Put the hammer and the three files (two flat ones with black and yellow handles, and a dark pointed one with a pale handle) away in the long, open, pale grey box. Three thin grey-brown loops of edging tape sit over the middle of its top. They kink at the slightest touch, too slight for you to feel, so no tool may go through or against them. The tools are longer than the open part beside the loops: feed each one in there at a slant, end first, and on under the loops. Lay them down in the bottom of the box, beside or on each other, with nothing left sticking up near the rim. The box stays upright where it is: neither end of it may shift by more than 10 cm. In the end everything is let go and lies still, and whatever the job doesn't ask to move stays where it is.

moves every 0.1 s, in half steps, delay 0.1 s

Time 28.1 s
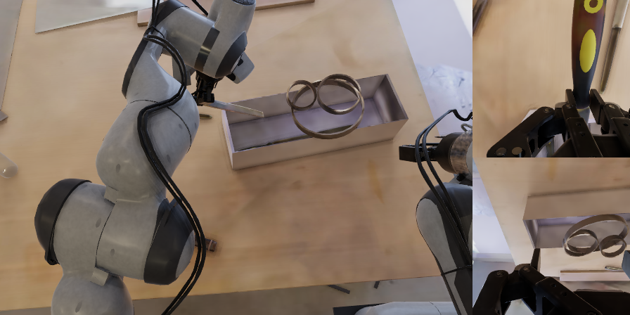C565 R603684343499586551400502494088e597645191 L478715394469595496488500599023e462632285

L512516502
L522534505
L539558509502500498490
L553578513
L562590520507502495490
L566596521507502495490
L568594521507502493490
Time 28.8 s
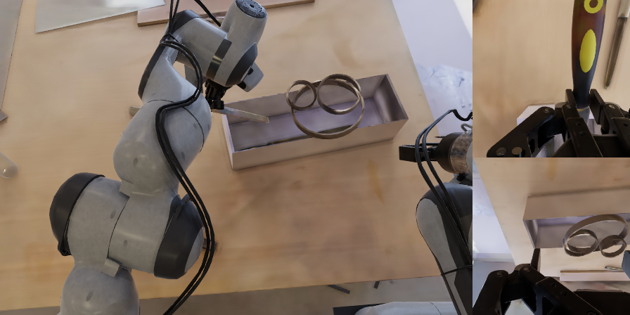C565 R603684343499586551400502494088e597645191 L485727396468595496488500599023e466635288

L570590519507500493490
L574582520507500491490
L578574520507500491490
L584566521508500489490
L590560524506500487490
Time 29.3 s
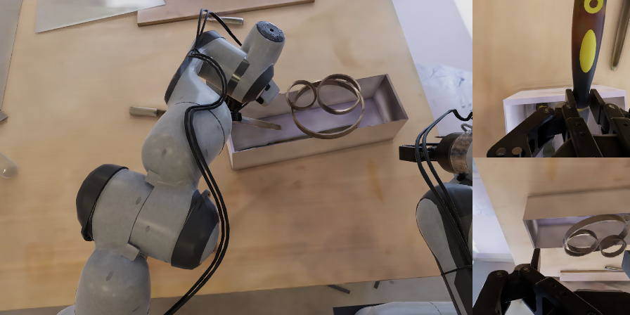C565 R603684343499586551400502494088e597645191 L497742397469595499488497599023e471641293

L594552525506500485490
L596548525506500485490
L598544525507500481490
L598542523507500479490
L598540523508498473490
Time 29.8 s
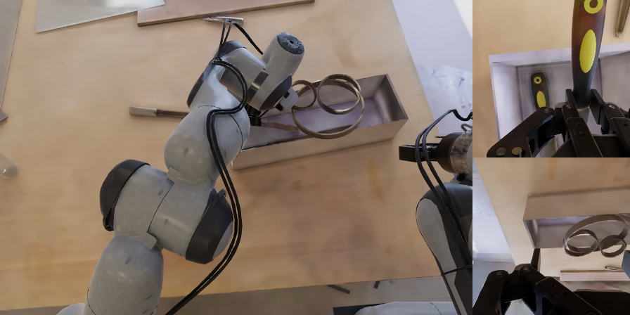C565 R603684343499586551400502494088e597645191 L512750400473596503490494599023e476648297

L594536525508498471490
L584540523511500465490
L572544522511500461490
L554552515511500459490
L533558508510502459490
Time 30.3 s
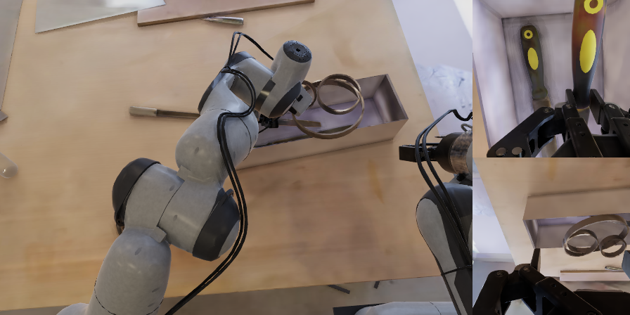C565 R603684343499586551400502494088e597645191 L527758404488599509489489599023e478652299

L518564502510504459490
L510568497509504461490
L507568493506504467490
L505568491506504471490
L507558491505504476490
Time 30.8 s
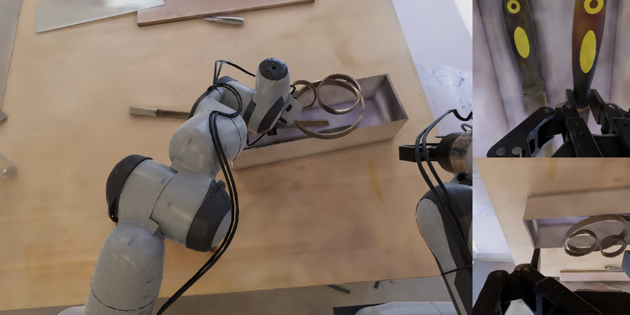C565 R603684343499586551400502494088e597645191 L528771406506599514488487598023e475654303

L507552491503504480490
L508540489502502484490
L508530489502502486490
L508516489502502488490
L506508489502502488490
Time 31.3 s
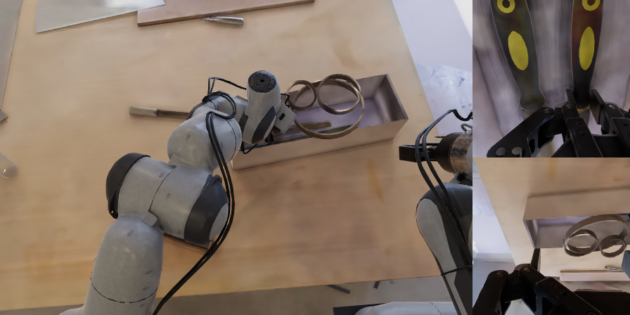C565 R603684343499586551400502494088e597645191 L529779406511598515488486598023e473657305

L503500490501502490514
L503498490501502490512
L503496492501502490512
L501496492501502490506
L497478492501500490500
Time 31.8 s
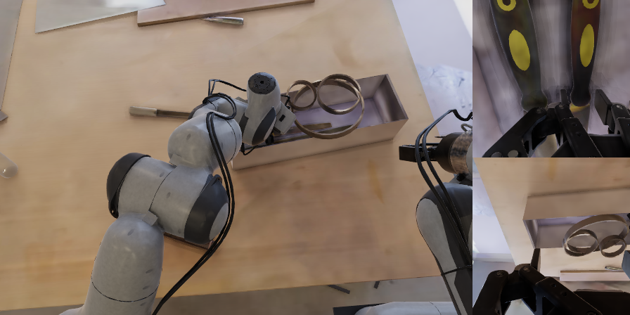C565 R603684343499586551400502494088e597645191 L529779405511598515489486598035e473656305

L493460491501500490500
L486416486497500494500
L479380479493500495500
L470342468484500502500
L465318459477500505500
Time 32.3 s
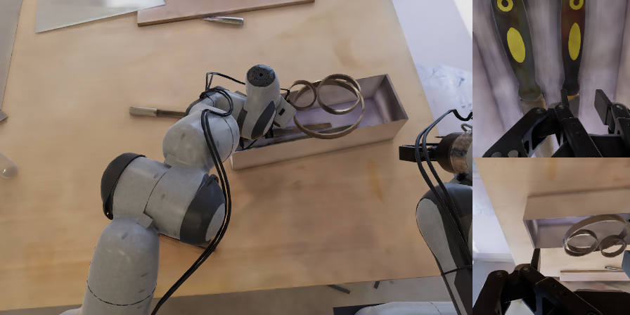C565 R603684343499586551400502494088e597645191 L528768406510599513488488599035e471652303

L450322463477500505500
L437340473479502503500
L400390495484506498500
L369432513489510494500
L343470526491512491525
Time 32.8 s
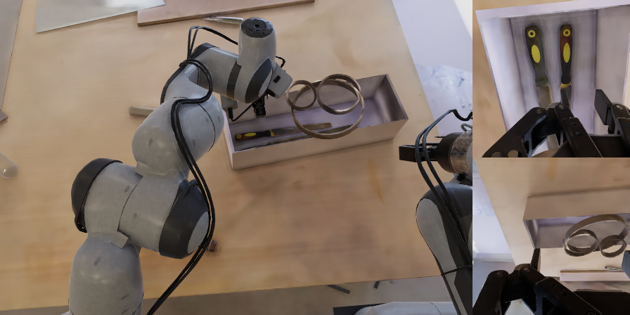C565 R603684343499586551400502494088e597645191 L514739405504600503490497599035e464642297

L332488532493514489525
L332500532496516487521
L337504531498516488513
L341512529498516488500
L342520531498516488500
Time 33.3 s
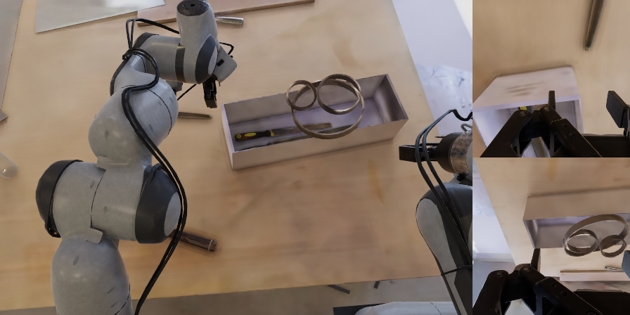C565 R603684343499586551400502494088e597645191 L479739413507600501497499600059e452641299

L344530536498516488500
L343536542498516488500
L344542548500516486500
L346544552500516486500
L356552551500514486500
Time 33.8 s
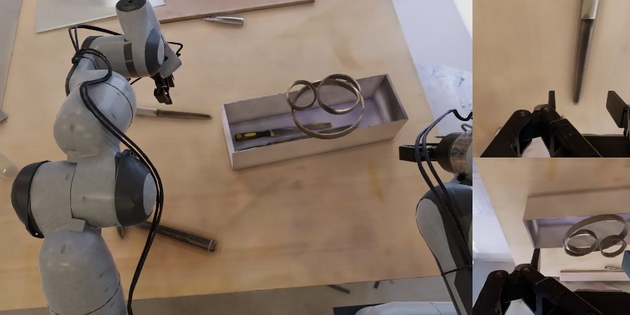C565 R603684343499586551400502494088e597645191 L447744419509600499506501600059e441646304

L366556553500514486500
L403576546502512488500
L436592540502510488500
L476596529501506490500
L501590524503504490500
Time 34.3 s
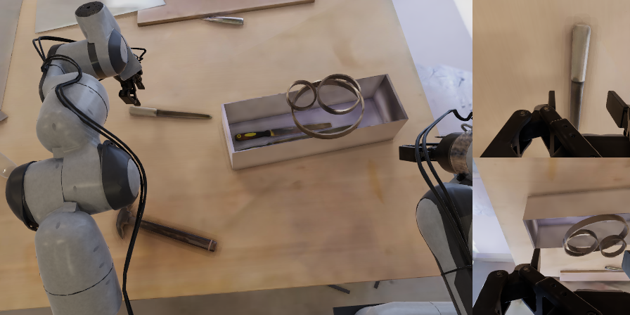C565 R603684343499586551400502494088e597645191 L426758424512599496511503599059e433657311

L511570522505502491500
L513552522507502493500
L512528520507502493500
L510512519509502493500
L508502519509502493500
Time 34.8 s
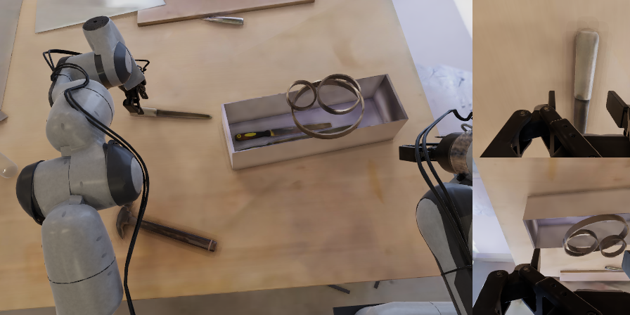C565 R603684343499586551400502494088e597645191 L427768425513599494512504599059e432664315

L506498517509500493500
L506500515507500493500
L506502515507500493500
L506502513507500493500
L506502513507500493500
L506502513507500493500
L506502513507500493500
L506502513507500493500
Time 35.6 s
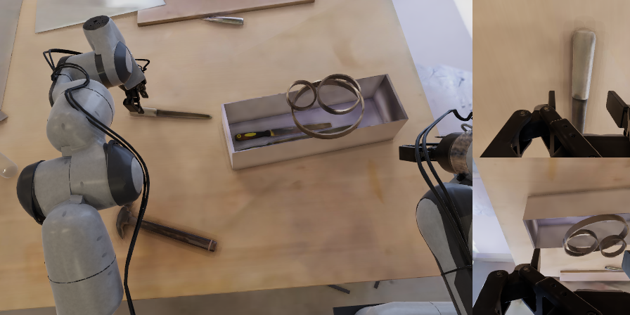C565 R603684343499586551400502494088e597645191 L427767426513599495512503599059e432664315

L505504511505500495500
L501504506505500495500
L500504502
hold
hold
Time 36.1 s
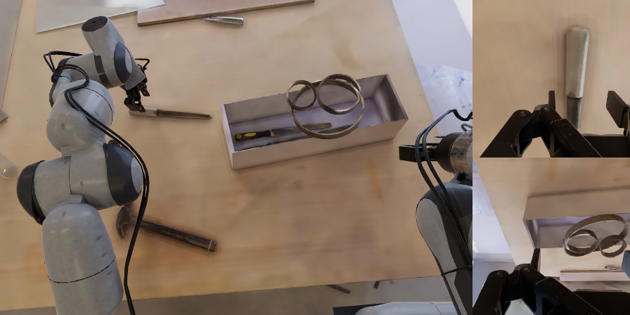C565 R603684343499586551400502494088e597645191 L427768427515599498513501599059e432664315

hold
hold
hold
L499502496
L501502494
L501500494
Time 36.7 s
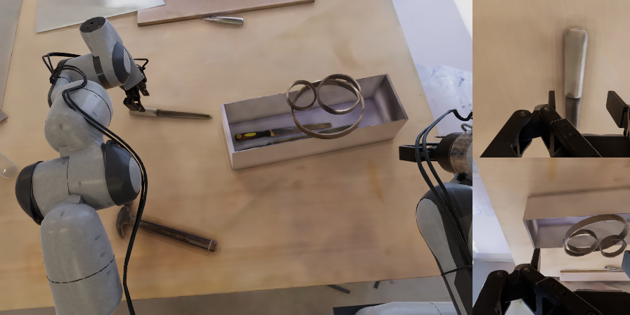C565 R603684343499586551400502494088e597645191 L427768427516599498512500599059e431664315

L503500496
L501498496
L501498496
L494516497498500502487
L488534498498500502487
L492554499500502502490
L494566501
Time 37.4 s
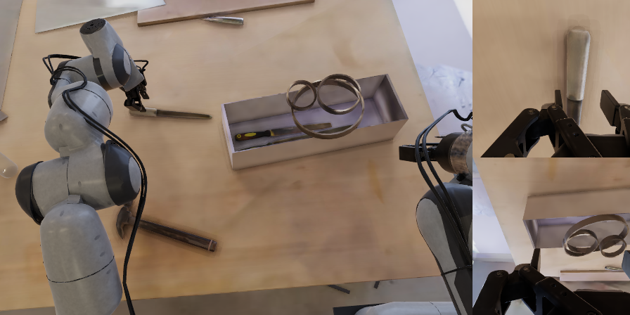C565 R603684343499586551400502494088e597645191 L427771427516599498513500599046e431666316

L500564502
L504556501
L504540501
L504524503
L502510502
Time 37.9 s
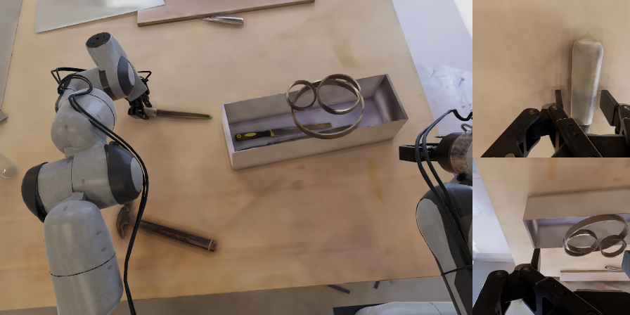C565 R603684343499586551400502494088e597645191 L427782427516599498513500599046e430670317

hold
L497498504
L497498504
L497498504500500502460
L497498504500500502460
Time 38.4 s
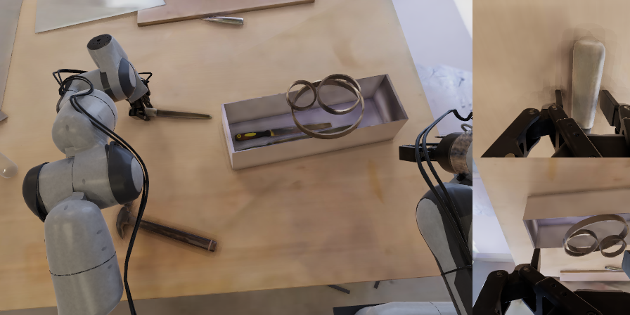C565 R603684343499586551400502494088e597645191 L427782427516599498513500599043e430671318

L497498504500500502460
L497498504500500502466
L498500502498500502474
L498500502498500502475
L498484502498500502475
